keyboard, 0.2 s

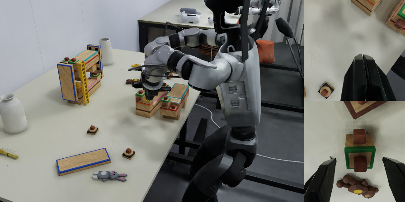R -16 602 1224, -12 98 15, -81 -1 -59, 52. L -9 493 888, -13 89 45, 98 3 21, 0. Camera 638, 0 49 87, 100 0 0

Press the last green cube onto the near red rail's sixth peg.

R> d1 x3 L> a17 f6 s25 i6 q16 j2
